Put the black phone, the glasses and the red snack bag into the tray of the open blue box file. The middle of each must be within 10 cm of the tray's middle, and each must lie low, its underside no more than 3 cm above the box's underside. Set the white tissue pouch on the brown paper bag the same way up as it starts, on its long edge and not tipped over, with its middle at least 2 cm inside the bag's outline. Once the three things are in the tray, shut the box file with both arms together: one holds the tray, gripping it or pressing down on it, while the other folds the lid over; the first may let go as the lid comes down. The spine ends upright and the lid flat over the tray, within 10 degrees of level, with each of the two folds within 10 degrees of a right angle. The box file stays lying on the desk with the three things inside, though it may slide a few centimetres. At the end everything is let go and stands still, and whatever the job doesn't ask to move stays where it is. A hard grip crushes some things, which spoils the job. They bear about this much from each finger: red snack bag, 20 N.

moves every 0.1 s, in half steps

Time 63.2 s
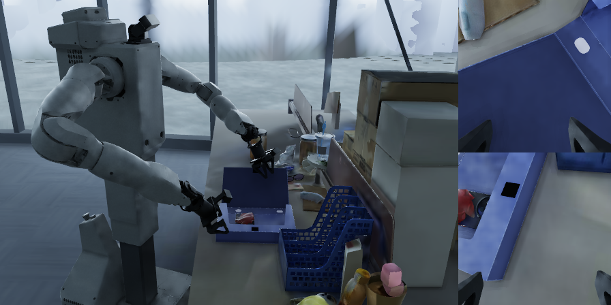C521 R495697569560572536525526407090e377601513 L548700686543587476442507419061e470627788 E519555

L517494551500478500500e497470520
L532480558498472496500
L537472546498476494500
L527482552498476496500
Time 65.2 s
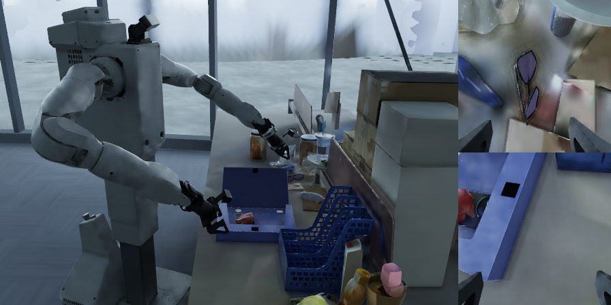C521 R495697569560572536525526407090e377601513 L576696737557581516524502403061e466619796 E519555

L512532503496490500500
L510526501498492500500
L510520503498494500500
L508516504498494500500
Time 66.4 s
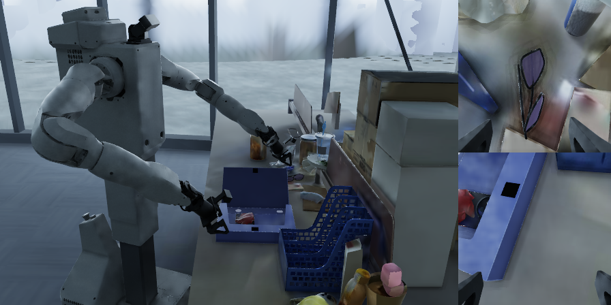C521 R495697569560572536525526407090e377601513 L578705739555581520533501405061e468624791 E519555

L504496496
L502496498
hold
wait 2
L508518504
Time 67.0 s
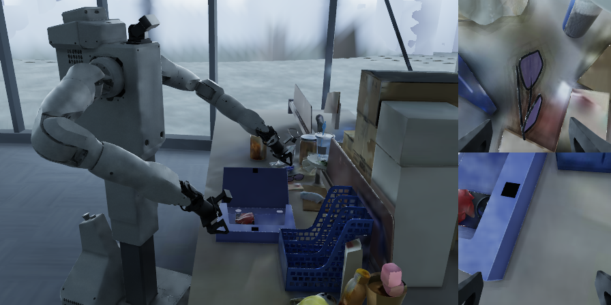C521 R495697569560572536525526407090e377601513 L579705739556581519533500406061e469624791 E519555

L516538507
L523558509
L520568505
L516552501
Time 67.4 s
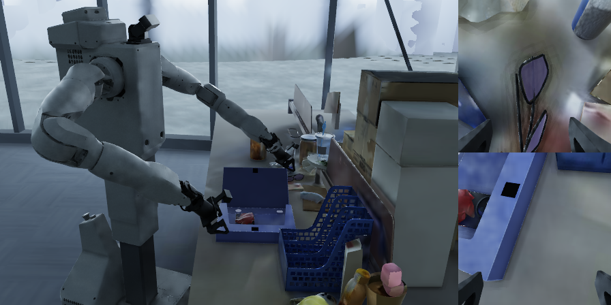C521 R495697569560572536525526407090e377601513 L583716741556581520534500406061e470630786 E519555

L516550501
L522554505
L525548509
L518544505
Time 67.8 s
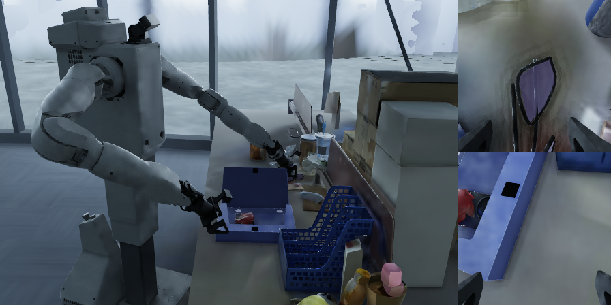C521 R495697569560572536525526407090e377601513 L588726744556581520534500406061e472635780 E519555

L514528501
L512514497
L506504498500500500495
L502500498500500500495
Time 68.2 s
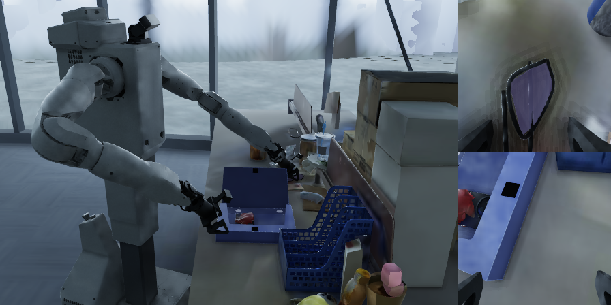C521 R495697569560572536525526407090e377601513 L589729743556581520534500406058e473637777 E519555

L500500500500500500493
L500500500500502500493
L500500500500502500493
L500498500500500500493
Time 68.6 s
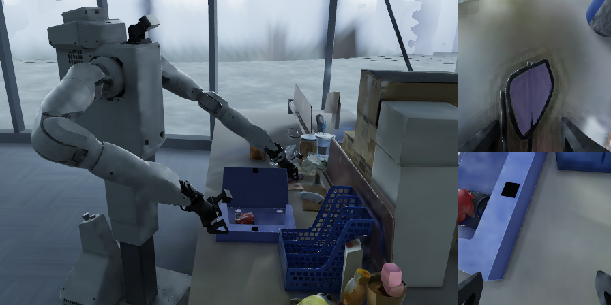C521 R495697569560572536525526407090e377601513 L590729743556581520534500406047e473637777 E519555

L500498500500500500493
L500498500500500500493
L498500500500500500493
L498500500500500500493
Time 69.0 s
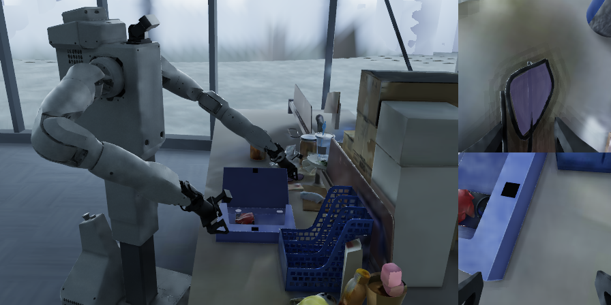C521 R495697569560572536525526407090e377601513 L590729743556581520533500406036e473637777 E519555

L500498500500500500493
L500498500500500500493
L498498500500500500493
L500498500500500500493
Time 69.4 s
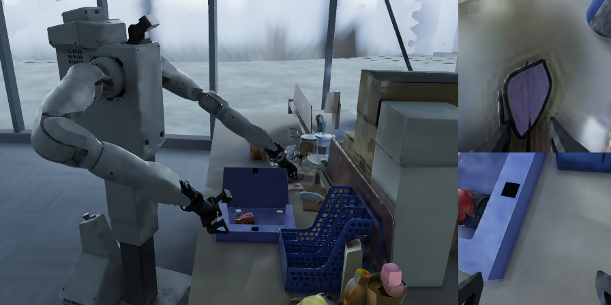C521 R495697569560572536525526407090e377601513 L590729743556581520533500406030e473637777 E519555

L500498500500500500495
L500498500500500500495
L508496504500500502507
L519492509
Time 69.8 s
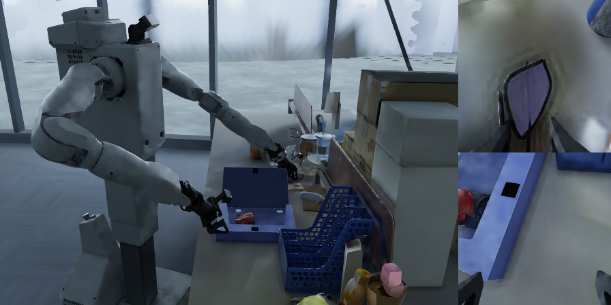C521 R495697569560572536525526407090e377601513 L590729743555581520533500406030e473637777 E519555

L521480511
L518468507
L502448502
L490430499
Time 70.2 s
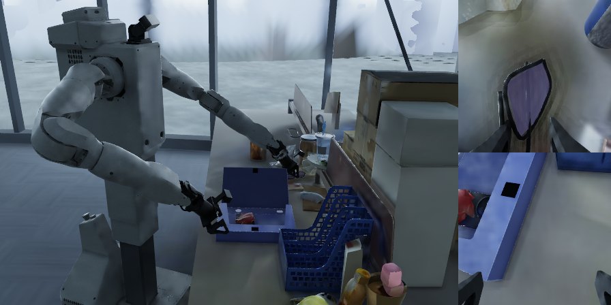C521 R495697569560572536525526407090e377601513 L591724743555581520533500406030e473634779 E519555

L480412497500508498500
L474402498500514498500
L470404494500516500500
L470408494502518500500
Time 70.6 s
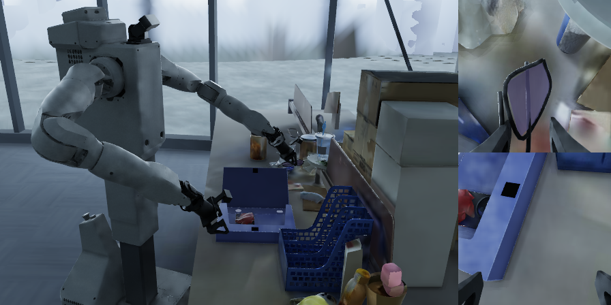C521 R495697569560572536525526407090e377601513 L587705740557581514524499403030e471624789 E519555

L481416489502516500500
L489426485500514500500
L498456492500508500500
L500482500
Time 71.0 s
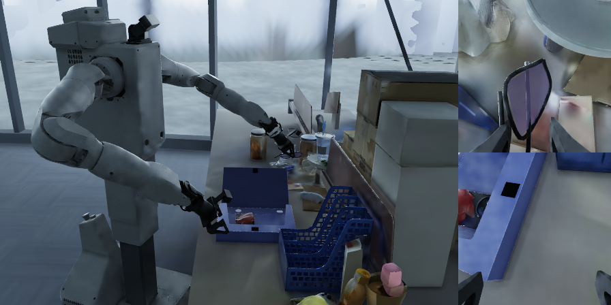C521 R495697569560572536525526407090e377601513 L584695738558581510516500401030e470617794 E519555

L502494502
L502494500
L502494500
L502494500
L502496500
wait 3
L491496481500508500500
L482494459500516500500
L476492439500522498500
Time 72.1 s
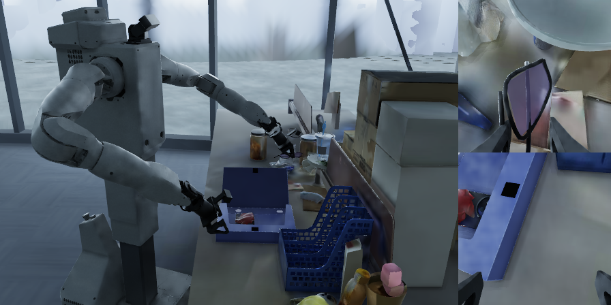C521 R495697569560572536525526407090e377601513 L583694733558581505510500400030e470617794 E519555

L472494430500526500500
L477494443500522500500
L481492443500522498500
L478492437500526498500
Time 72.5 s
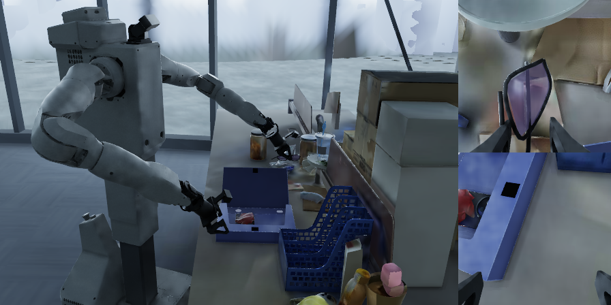C521 R495697569560572536525526407090e377601513 L578693722559581496493500400030e470617794 E519555

L474492429500528500500
L472494426500528500500
L474494425500528500500
L476496429500526500500
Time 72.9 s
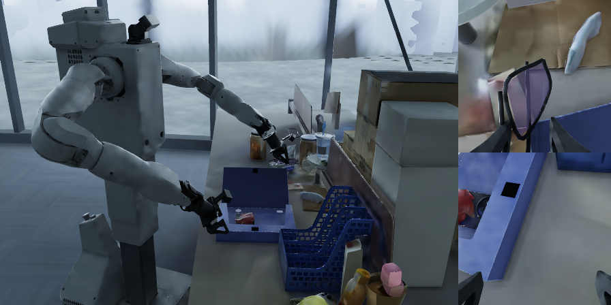C521 R495697569560572536525526407090e377601513 L573693708557581485474500403030e471619793 E519555

L476498429500526500500e503520484
L474498425498530498500e503522484
L472504432498526500500
L470510438500526500500
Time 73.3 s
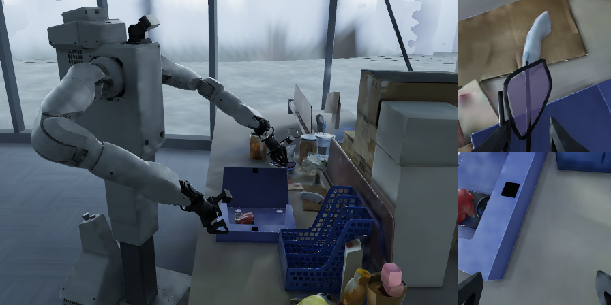C521 R495697569560572536525526407090e377601513 L568692694553580473456500410030e472622790 E519555

L468512434502530500500
L474508439500526500500
L480502437498526500500
L480504433500530498500
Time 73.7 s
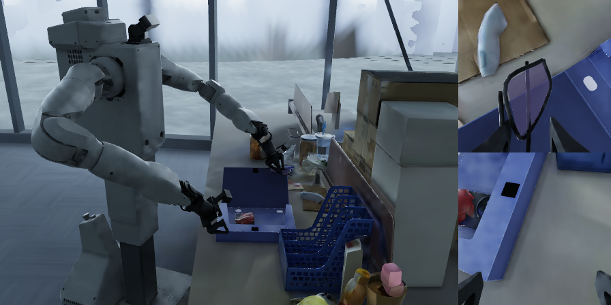C521 R495697569560572536525526407090e377601513 L562695682546581464438500421030e474625786 E519555

L485502445500524498500
L479510443500526500500
L476514439500532500500
L485508455500524498500
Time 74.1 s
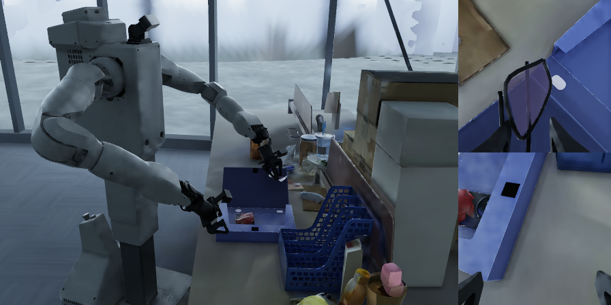C521 R495697569560572536525526407090e377601513 L557698671537581455424499435030e477627782 E519555

L485506447498524498500
L478512439500530500500
L487508453500522498500
L485504443498524498500
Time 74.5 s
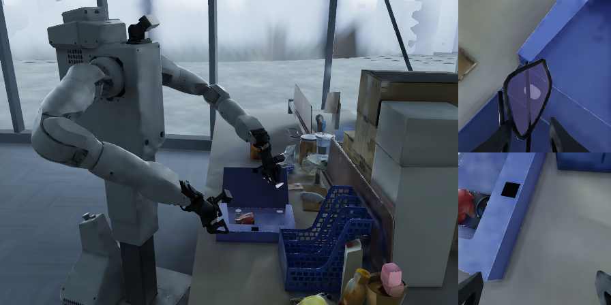C521 R495697569560572536525526407090e377601513 L552701661528581449413499450030e480628777 E519555

L476514439500532498500
L489506453500524498500
L487504445498524498500
L478512437498530500500
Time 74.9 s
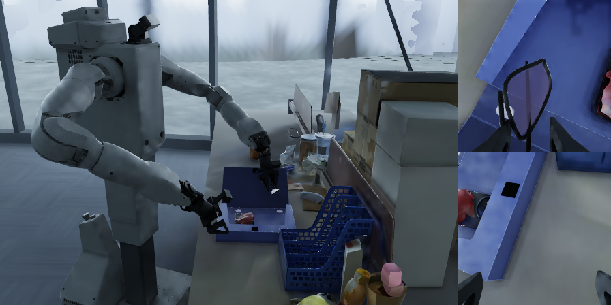C521 R495697569560572536525526407090e377601513 L548704651518581444405499468030e484629771 E519555

L489506451500524498500
L485506443498524498500
L478510435498530498500
L485508447500524498500
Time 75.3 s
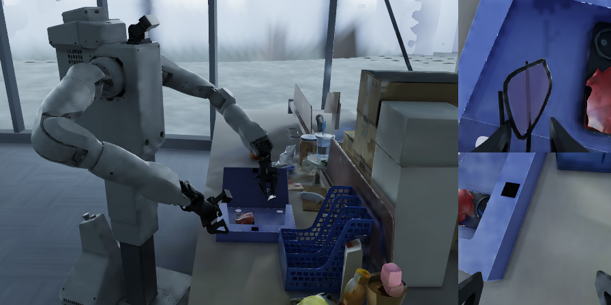C521 R495697569560572536525526407090e377601513 L544708641507581442401499486030e489630763 E519555

L486512441498520498500
L482522439498522498500
L485524445500520498500
L485534443500514500500
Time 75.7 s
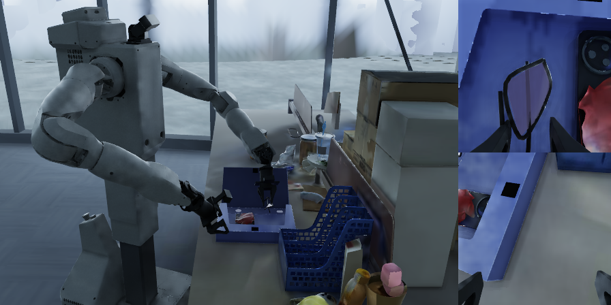C521 R495697569560572536525526407090e377601513 L541712631500581441400499499030e492633753 E519555

L491540444498510500500
L494534458498506500500
L492534466
L494532474
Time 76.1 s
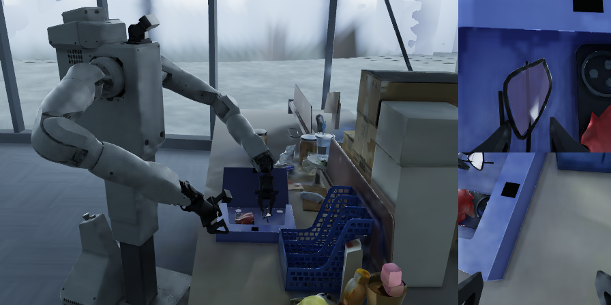C521 R495697569560572536525526407090e377601513 L540719623498580441400499503030e493636745 E519555

L499532480e490524473
L495524482e489522479
L487526487
L489522491
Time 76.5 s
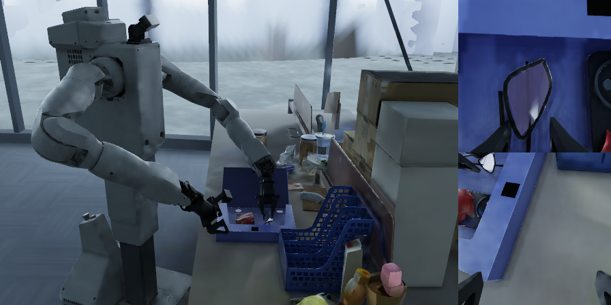C521 R495697569560572536525526407090e377601513 L541722619498580440400500502030e492639741 E519555

L494520492
L496518492
L494516494
L494516494
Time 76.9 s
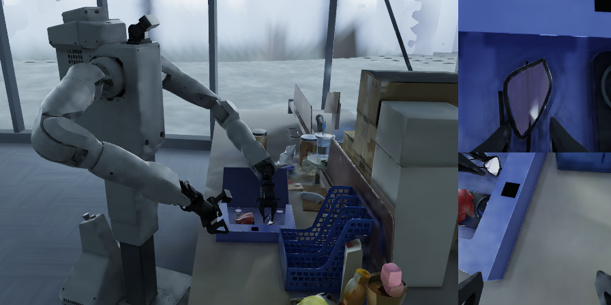C521 R495697569560572536525526407090e377601513 L541725618498580440400500502030e492641739 E519555

L494518494
L494514496500502500526
L492508498500502500526
L494504500500500500516
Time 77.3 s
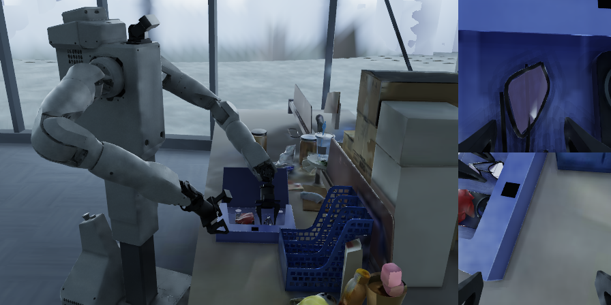C521 R495697569560572536525526407090e377601513 L541727618498580440400500503054e492641737 E519555

L494502500
L494504502
L496504502
L496502502
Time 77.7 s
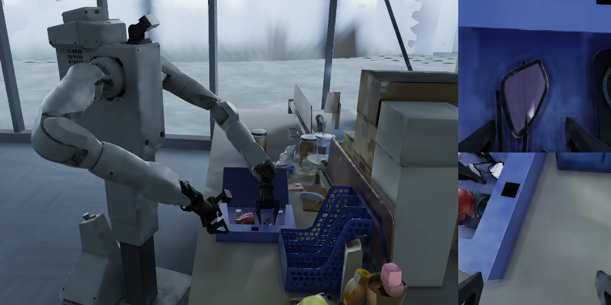C521 R495697569560572536525526407090e377601513 L540727618498580440400500503055e491642738 E519555

hold
hold
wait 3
L500476504
L501456510
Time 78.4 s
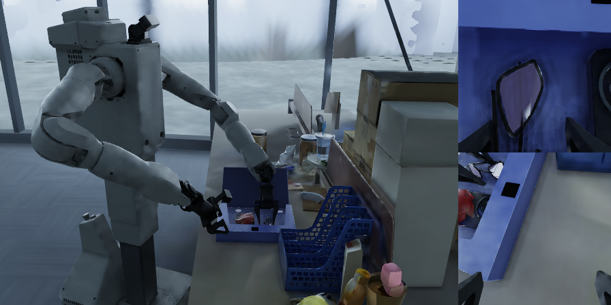C521 R495697569560572536525526407090e377601513 L538726618497580441400499503055e491641739 E519555

L501436522500502498500
Re480524505 L506428532500502496500
Re476530507 L514434527
R492506500e474530508 L506446540495504488500
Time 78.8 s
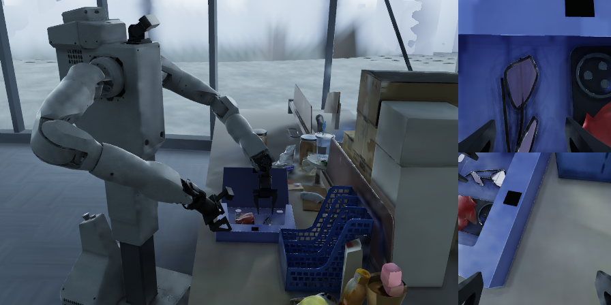C521 R497695570561570536526525407090e376604513 L539715623499580440400502505055e492636748 E519555

R484514497 L493456554493508480500
R490508499 L488462561495510482500
R506490498 L490478573495510480500
R514482495e481528509 L487484577493512476500e467480582
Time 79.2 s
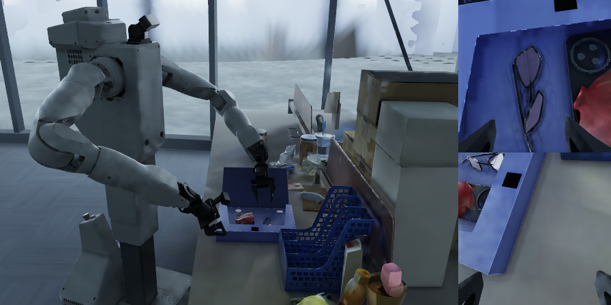C521 R495697570560572536525526407090e374606514 L538707633507576436402519512055e490631761 E519555

R510488495e477532509 L484488567495510480500e466484570
R497514514500502506460e491536513 L478494569495510482460
R490538533501502512460 L484482567493512478460
R512516531500502506460 L485480559495510480460
